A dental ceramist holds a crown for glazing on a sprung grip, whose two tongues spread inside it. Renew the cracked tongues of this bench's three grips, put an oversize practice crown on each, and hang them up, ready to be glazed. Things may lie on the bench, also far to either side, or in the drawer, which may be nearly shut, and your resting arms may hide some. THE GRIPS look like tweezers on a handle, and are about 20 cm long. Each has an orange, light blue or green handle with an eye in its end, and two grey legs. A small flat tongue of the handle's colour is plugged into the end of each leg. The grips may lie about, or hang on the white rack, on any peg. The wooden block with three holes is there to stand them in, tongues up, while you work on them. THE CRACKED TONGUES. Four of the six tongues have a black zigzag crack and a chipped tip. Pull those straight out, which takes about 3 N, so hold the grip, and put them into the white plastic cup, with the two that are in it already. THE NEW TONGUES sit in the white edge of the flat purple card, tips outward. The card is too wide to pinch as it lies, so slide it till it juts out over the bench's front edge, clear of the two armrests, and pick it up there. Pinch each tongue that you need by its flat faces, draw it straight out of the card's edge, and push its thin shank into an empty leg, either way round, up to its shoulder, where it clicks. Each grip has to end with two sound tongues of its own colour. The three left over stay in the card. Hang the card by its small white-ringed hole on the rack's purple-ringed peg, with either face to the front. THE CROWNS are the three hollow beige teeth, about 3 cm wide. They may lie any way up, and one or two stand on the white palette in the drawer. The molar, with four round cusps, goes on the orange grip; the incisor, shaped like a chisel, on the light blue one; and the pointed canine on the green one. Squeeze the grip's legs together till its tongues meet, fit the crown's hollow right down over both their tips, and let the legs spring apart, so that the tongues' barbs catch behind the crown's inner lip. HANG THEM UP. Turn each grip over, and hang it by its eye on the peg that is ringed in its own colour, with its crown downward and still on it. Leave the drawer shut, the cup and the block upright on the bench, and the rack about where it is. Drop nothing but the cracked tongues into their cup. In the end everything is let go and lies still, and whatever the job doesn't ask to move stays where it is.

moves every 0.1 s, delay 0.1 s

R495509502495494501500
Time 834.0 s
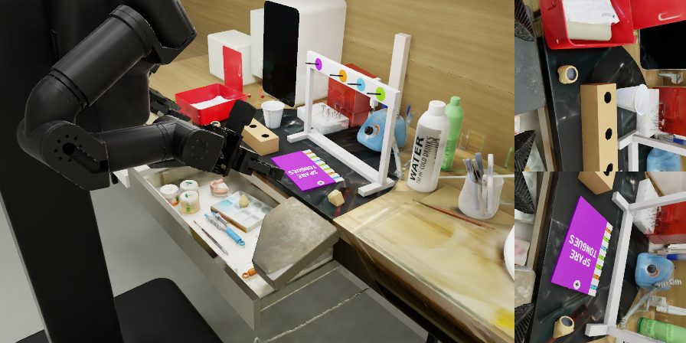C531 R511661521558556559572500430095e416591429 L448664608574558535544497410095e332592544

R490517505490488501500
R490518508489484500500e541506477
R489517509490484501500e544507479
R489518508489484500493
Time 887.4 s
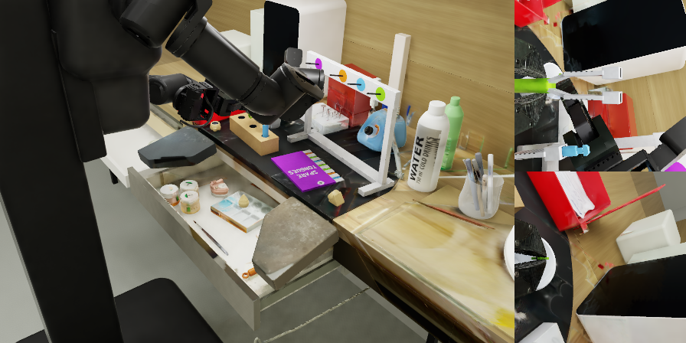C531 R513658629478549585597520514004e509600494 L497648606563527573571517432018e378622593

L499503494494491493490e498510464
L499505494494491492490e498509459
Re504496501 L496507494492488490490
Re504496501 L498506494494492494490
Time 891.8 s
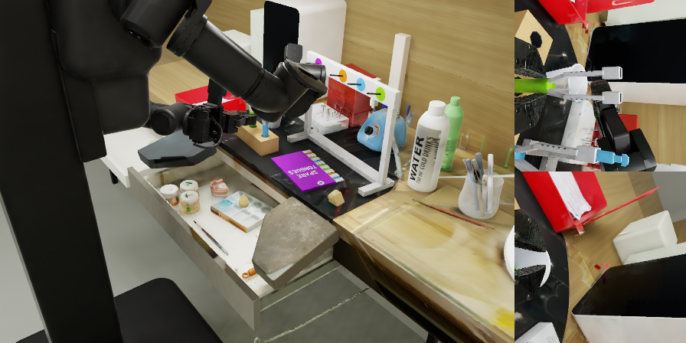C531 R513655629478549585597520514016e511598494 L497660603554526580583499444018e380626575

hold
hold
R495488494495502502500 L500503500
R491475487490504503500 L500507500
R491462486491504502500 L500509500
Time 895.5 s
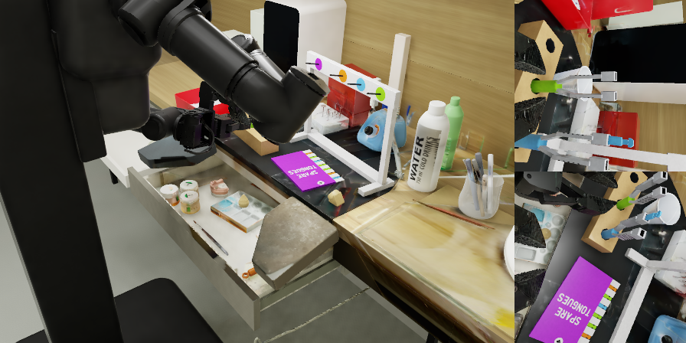C531 R498647547533585541582496443026e511586444 L491659595554525580583500444028e377626572

R491532470496506500500
R492523478497504501500
R492524478497504501500
R495527477497505499500
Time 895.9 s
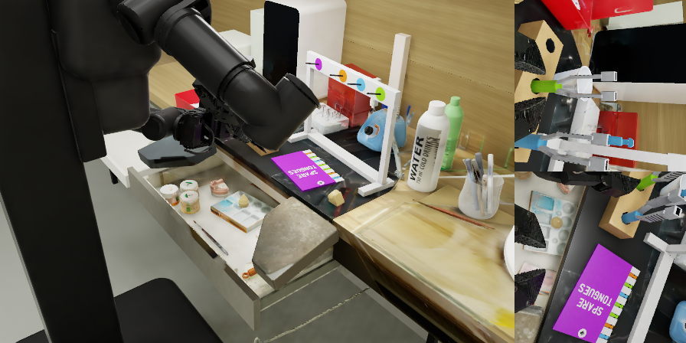C531 R497654540536585538579494438026e507587439 L491659595554525580583500444028e377626572

R491533471496505500500
R492525478497504500500
R492525478497504500506
R494528477497505500506
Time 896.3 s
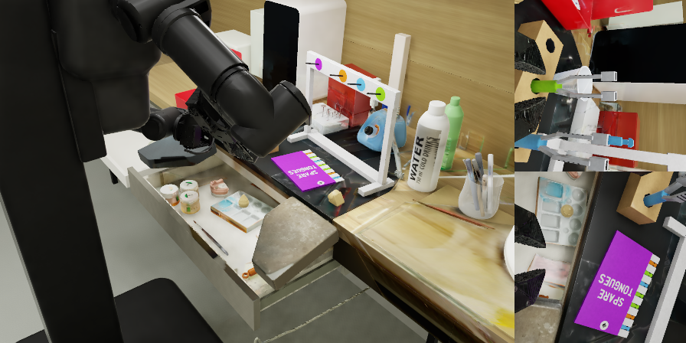C531 R495665531540585533574490433029e502588434 L491659595554525580583500444028e377626572

R491534472496505500500
R493525479497504500500
R491525479497503501500
R494527479497504499500
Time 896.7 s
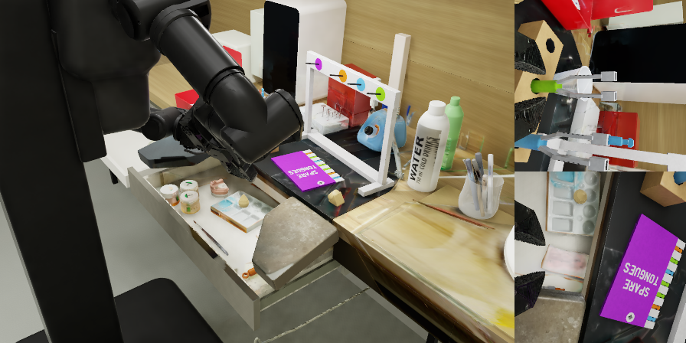C531 R494674524543586529570488430032e499589432 L491659595554525580583500444028e377626572

R491533473496505499500
R491525480497503500500
R491525480497503501500
R494527480497504500500
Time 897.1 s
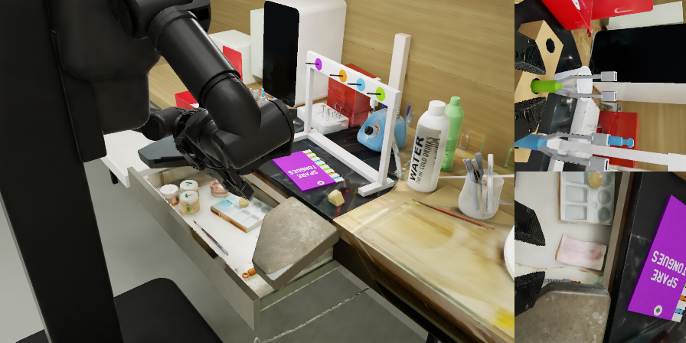C531 R492685516546586522566484426032e494592430 L491659595554525580583500444028e377626572

R491532475496504499500
R492523482498503500500e485508496
R490524481497502500500e484507495
R493527477497503499500
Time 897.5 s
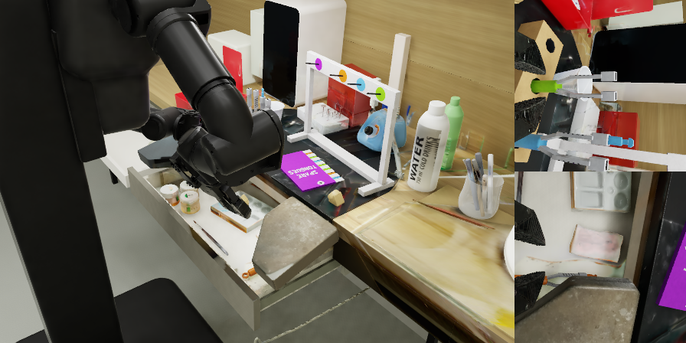C531 R491695509549585518562480424032e490595430 L491659595554525580583500444028e377626572

R490531474496504500500
R491523480497503500500
R492519485497502499500
R493517486497501499500
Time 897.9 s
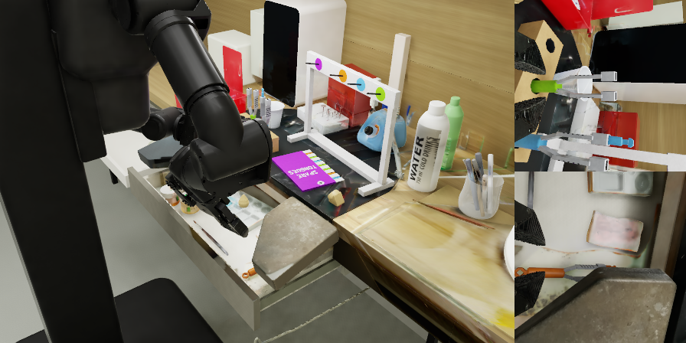C531 R489703502551585514559477423032e486597429 L491659595554525580583500444028e377626572

R493516486
R495513488498501500500
R496511489
R496508492499501500500
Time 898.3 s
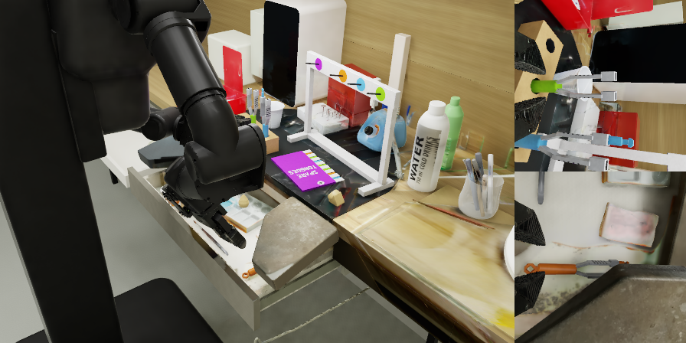C531 R488708498552585511558475423032e484599430 L491659595554525580583500444028e377626572

R496507493
R496507494499501500500e491503498
R496507493e490503498
R495507492498501500500
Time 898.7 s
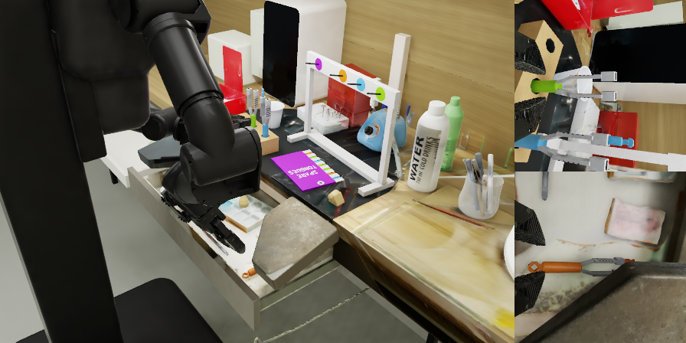C531 R487710496552585510558474423032e482600429 L491659595554525580583500444028e377626572

R497505494
R499502497
R500501498
R500501498
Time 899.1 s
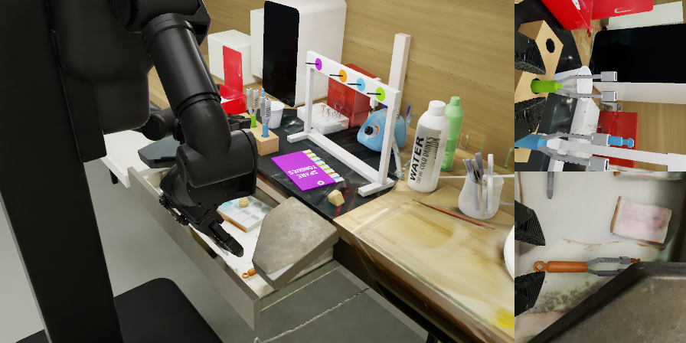C531 R487712495552585508557473423032e480601429 L491659595554525580583500444028e377626572

R500501498
R499501498
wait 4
R507508497501501501500
R515517495
R513512496
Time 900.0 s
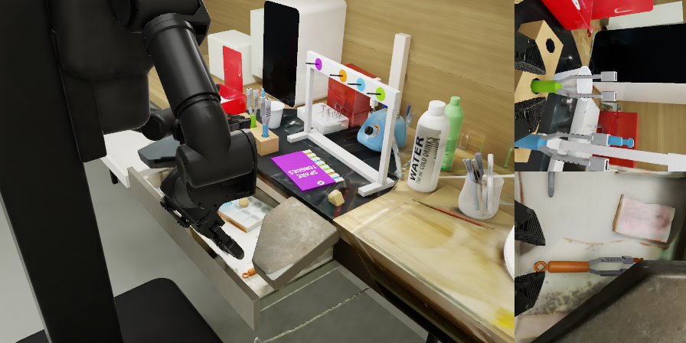C531 R489716493551585508557473422032e481601430 L491659595554525580583500444028e377626572

R512510499500501501500
R510512501
R514512499501501500500
R508507500
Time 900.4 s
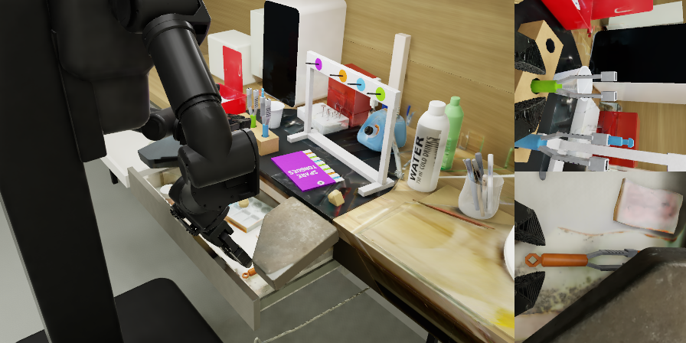C531 R493720493550586508556475421032e481602431 L491659595554525580583500444028e377626572

R506506501
R505507502
R506507502
R506506502
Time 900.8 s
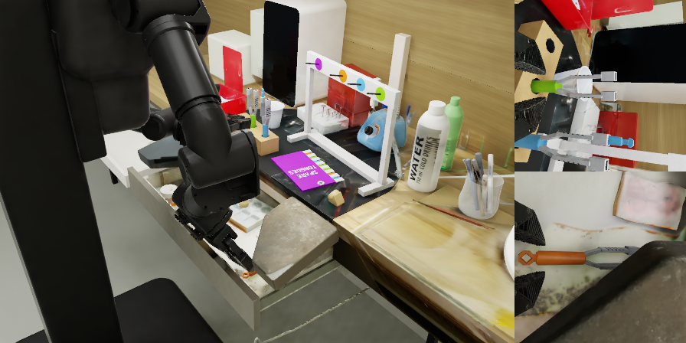C531 R494722492550586508556475421032e481603432 L491659595554525580583500444028e377626572

R506506503
R505506503
R505506502
R503504502500500500468
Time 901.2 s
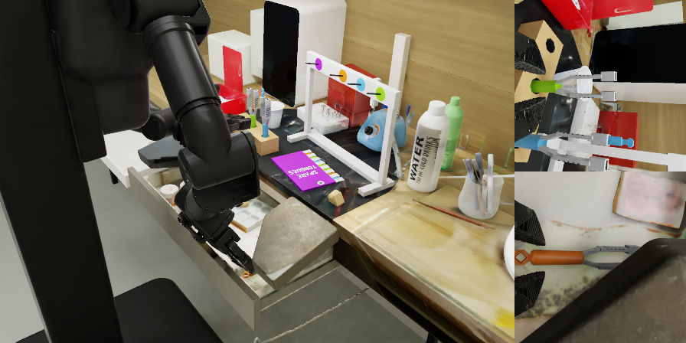C531 R496724493551586508556475421032e481604433 L491659595554525580583500444028e377626572

R502504501500500501468
R501502497499500501477
R501502497499500501483
R500500497499500501483
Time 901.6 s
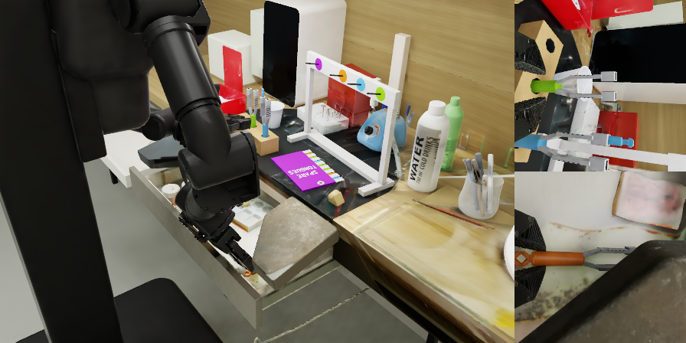C531 R496724494551586509556475421019e481604433 L491659595554525580583500444028e377626572

R500500497499500501483
R500500497
hold
hold
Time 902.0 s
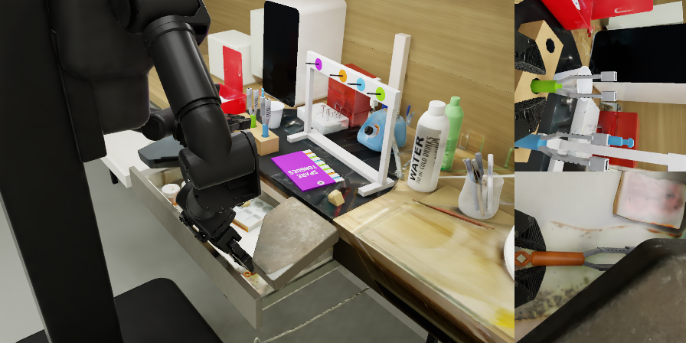C531 R496724493550586508556475421019e481603432 L491659595554525580583500444028e377626572

hold
R496489504
R491478509
R490475514501496500490
R491479513500492501490
R496487510499486502490
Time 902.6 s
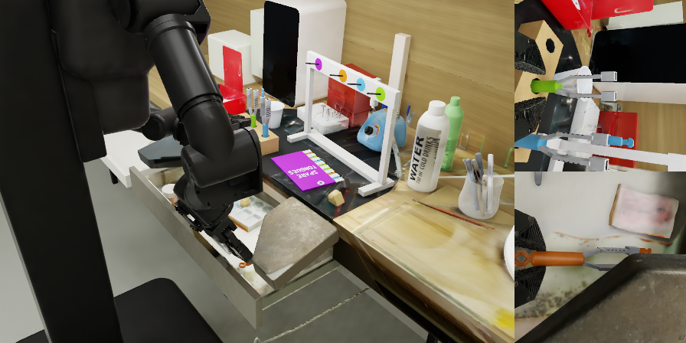C531 R492716497548587510561475424019e484601431 L491659595554525580583500444028e377626572

R501493511500482502490
R503497509500481501490
R503497509499481501490
R502497509500480501490
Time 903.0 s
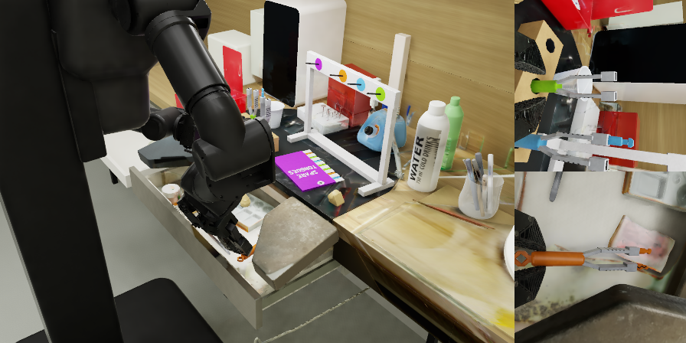C531 R490715500541589520579476444019e489596430 L491659595554525580583500444028e377626572

R503496510501480500490
R502497507500480500490
R501497509501480499490
R502497510502481499490
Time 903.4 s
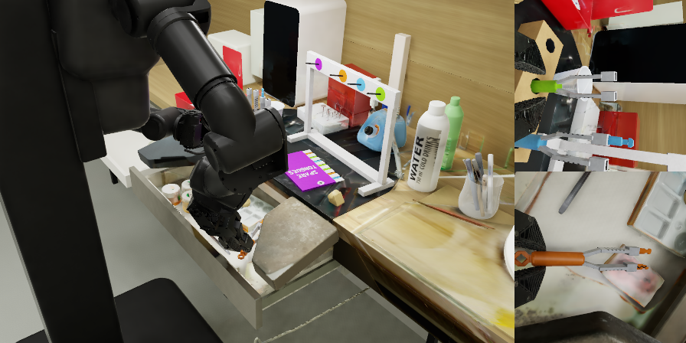C531 R490714503531589533593477472019e494592430 L491659595554525580583500444028e377626572

R500498509501481499490
R501499509501480499490
R500500511501480499490
R500501510500481499490
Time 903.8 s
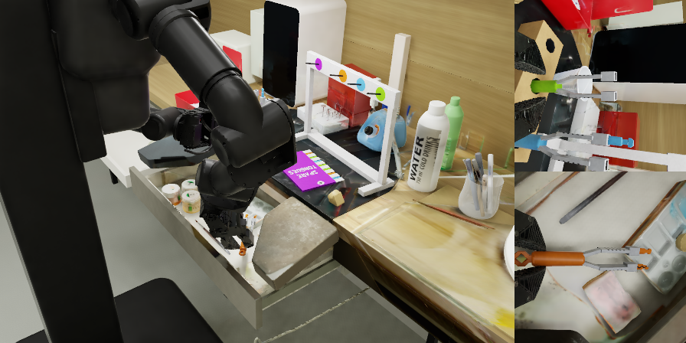C531 R489714507521588542597477500019e497590431 L491659595554525580583500444028e377626572

R499501511500481500490
R500501512500480500490
R501502512500480499490
R501503512501481499490e502502504
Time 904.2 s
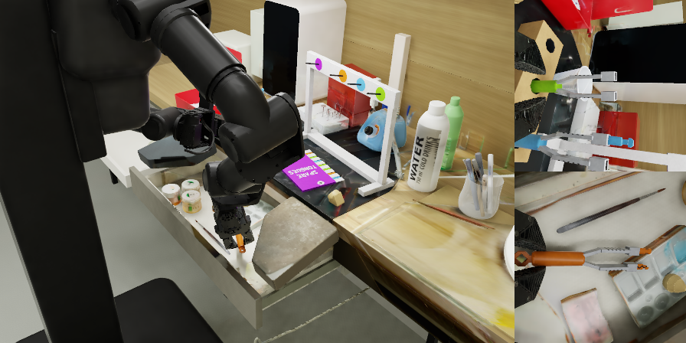C531 R488715510510589545594477525019e499589432 L491659595554525580583500444028e377626572

R499504513502482499490e502503504
R498507510502488500490
R498510507501493500490
R500509506501495500490
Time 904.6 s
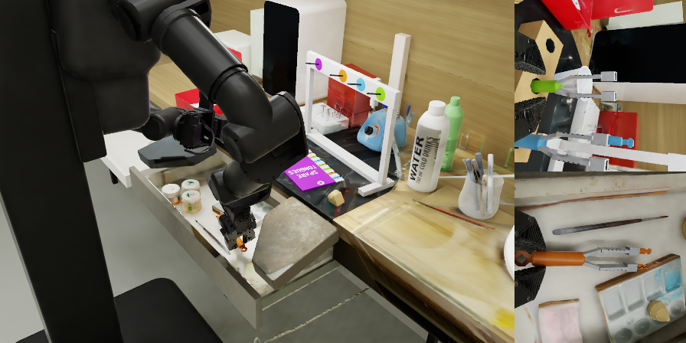C531 R488718513502588547588476541019e500590434 L491659595554525580583500444028e377626572

R498507505501497500490
R499506504
R498506504
R498507503
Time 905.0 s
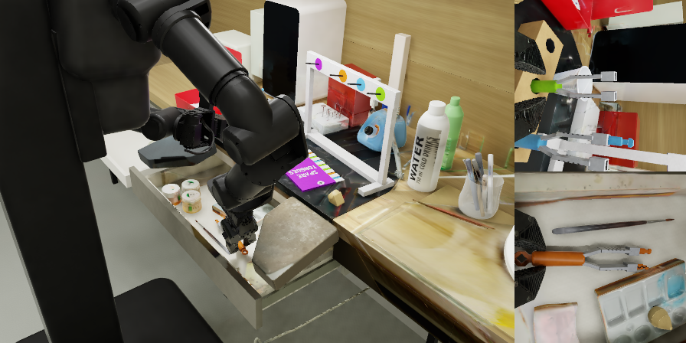C531 R488721514501588548587476543019e500592436 L491659595554525580583500444028e377626572

R498506502
R497503502
R497500503
R497500502
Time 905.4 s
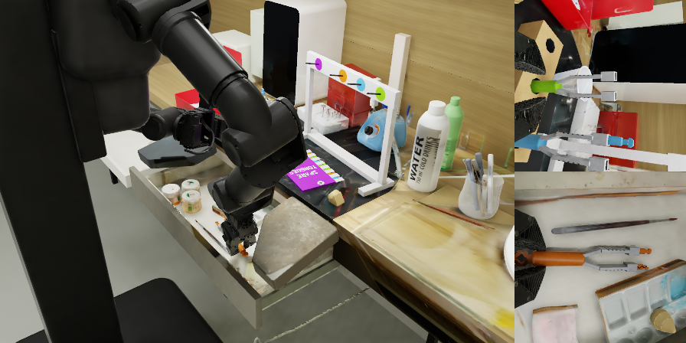C531 R488723514501588548587476543019e500593436 L491659595554525580583500444028e377626572

R498500502
R498500502
hold
hold
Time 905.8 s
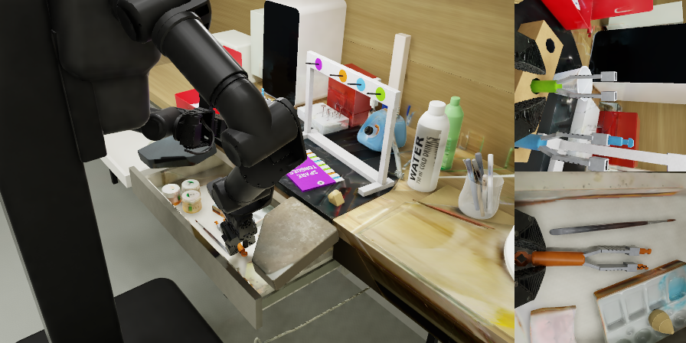C531 R487723514501588548587476543019e500594437 L491659595554525580583500444028e377626572

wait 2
R500500500500499500514
R500500500500499500509
R501500500500500501508
hold
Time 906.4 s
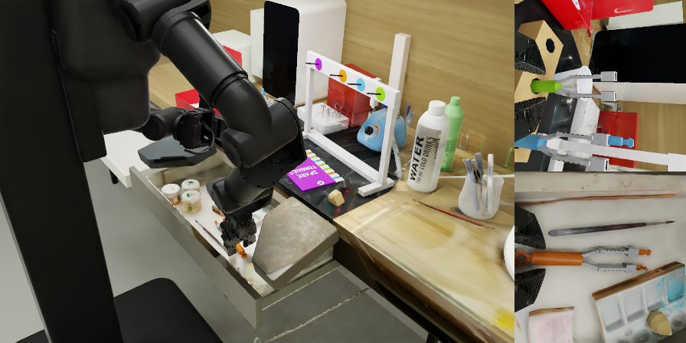C531 R487723515500588548587476544027e500594437 L491659595554525580583500444028e377626572

hold
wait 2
R499496504492501500500
R496491508484502500500
R492487523485502501500
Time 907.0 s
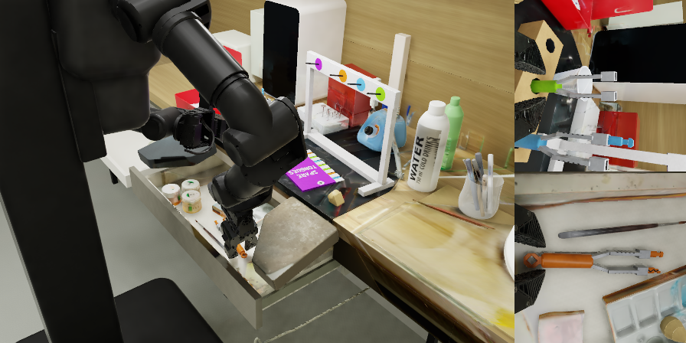C531 R487722513501595533588483545027e501596442 L491659595554525580583500444028e377626572

R492491525485501501500
R493496522484501501505
R492496524484502501505
R494498523486502501500
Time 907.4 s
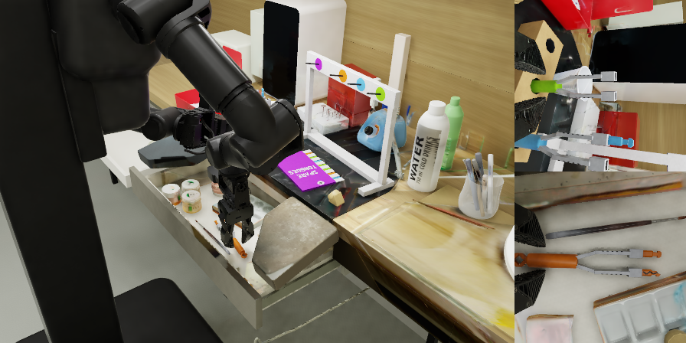C531 R485721517501600510589495545031e501603454 L491659595554525580583500444028e377626572

R494500521488501501500
R497500513493501500500
R498502510498500499500
R499506502498500499500
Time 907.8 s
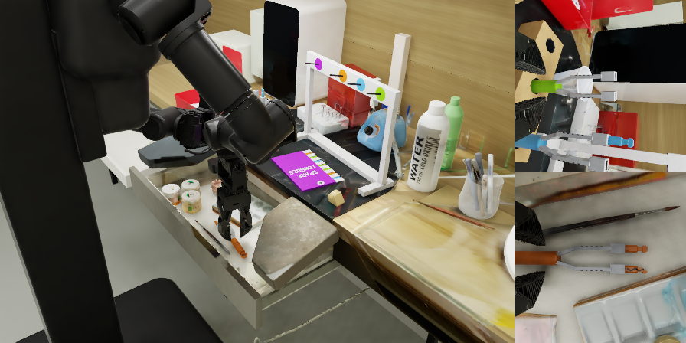C531 R484721522501600498590500544032e500609467 L491659595554525580583500444028e377626572

R498508502497500499500
R498508502
R498507503498500500500
R498505501
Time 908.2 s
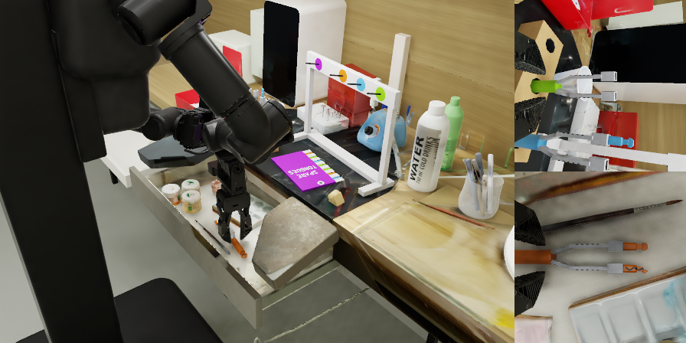C531 R484724523502600495590500544032e499610471 L491659595554525580583500444028e377626572

R498502502499500500468
R498501500499499500468
R499500500500499500477
R498500500500500500484
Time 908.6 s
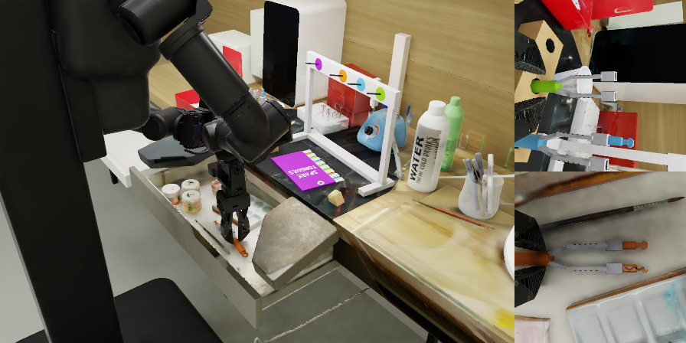C531 R483725523503600494590500544018e498611472 L491659595554525580583500444028e377626572

R498500500500500500484
R499500500500500500484
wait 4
R499487502502500501490 L497504500500508502500
R499473504503500501490 L495508500501516504500
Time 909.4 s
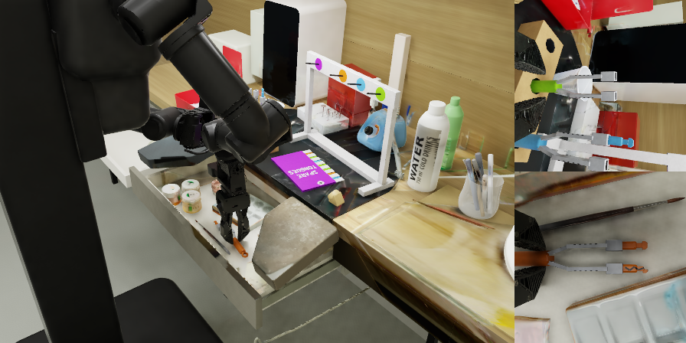C531 R482723523502600495590501544018e499610470 L492659595558526578580500440028e374625575

R503469510508500500490 L491507503502518505500
R505471516513500501490 L492502504501518504500
R504473515515501502490 L493495507499518505500
R506473515514501501490 L492492510498518506500
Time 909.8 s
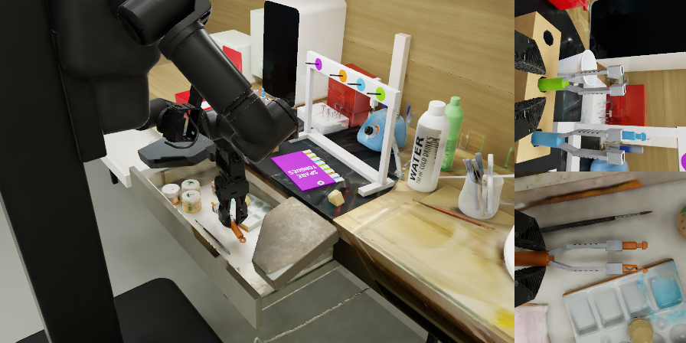C531 R482711530499599511590496544018e502606462 L489662596574531560561505421028e364619590

R505471516514501501490 L492485514498517505500
R505470519515501501490 L491484515498517506500e477468543
R505482509508501500490 L495488511499510503500e486479524
R505482509507501500490 L494487511499508503500
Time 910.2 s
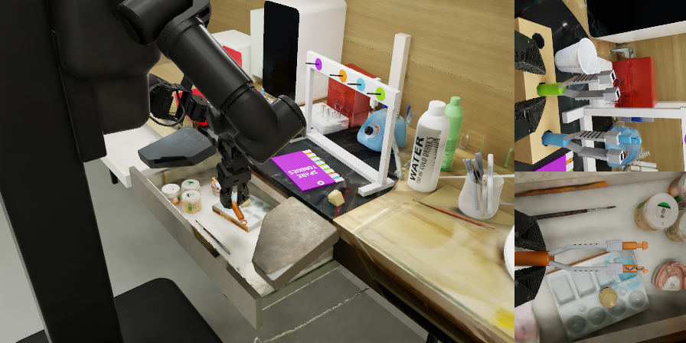C531 R483701536498596528590489542018e504600452 L486656601583538542543506410028e355608606

R504475518511501501490 L491487509496512506500
R505479514509501500490 L494484513498510504500
R506478514509501500490 L494481512498510504500
R504470522513500501490 L490479510495513507500
